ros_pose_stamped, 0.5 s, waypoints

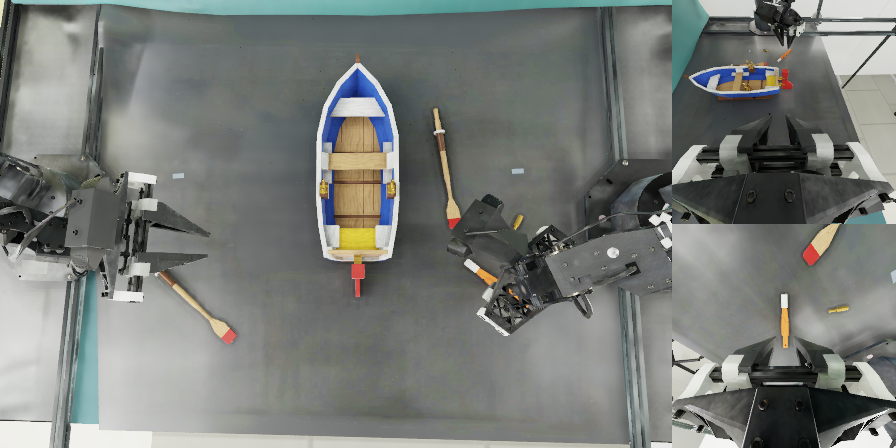R -99 -237 52, -1 0 -100, 79 -61 -1, 29. L -63 189 177, -3 -85 -53, -100 3 0, 22. Camera -149 -8 816, 18 3 -98, 2 -100 -3
right_pose: {position: {x: -0.0993, y: -0.2372, z: 0.0515}, orientation: {x: -0.897, y: -0.441, z: 0.007, w: 0.002}}
right_gripper: {position: 0.0285}
left_pose: {position: {x: -0.0628, y: 0.1893, z: 0.1772}, orientation: {x: 0.610, y: -0.628, z: 0.335, w: 0.348}}
left_gripper: {position: 0.0220}

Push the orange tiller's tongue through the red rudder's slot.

right_pose: {position: {x: -0.1002, y: -0.2378, z: 0.0120}, orientation: {x: -0.898, y: -0.440, z: 0.007, w: 0.002}}
right_gripper: {position: 0.0279}
left_pose: {position: {x: -0.0628, y: 0.1894, z: 0.1771}, orientation: {x: 0.611, y: -0.628, z: 0.335, w: 0.348}}
left_gripper: {position: 0.0225}
